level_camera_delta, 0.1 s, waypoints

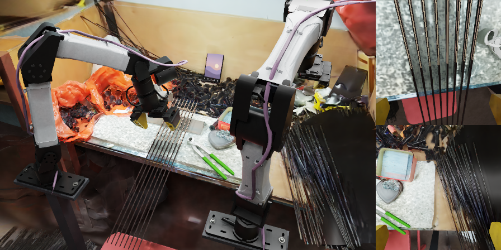R 277 424 726, 15 88 45, 95 0 -32, 94. L -96 640 810, 22 98 2, 92 -20 -35, 94. Camera 727, 0 62 79, 100 0 0

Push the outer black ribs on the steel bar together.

R500500500 L498501500500500500500
